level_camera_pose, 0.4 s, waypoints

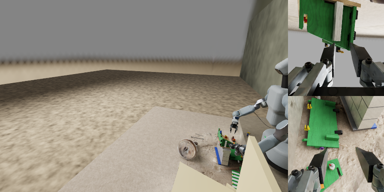R 1218 1040 1767, -44 65 -62, -87 -13 48, 45. L 902 917 1335, -7 31 95, -99 9 -10, 23. Camera 1219, 0 28 96, 100 0 0
R804760692456565438413487548045 L726729584493531595401509490023

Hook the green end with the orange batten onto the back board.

R818786696489586450403501523045 L730728580461521590417533456023
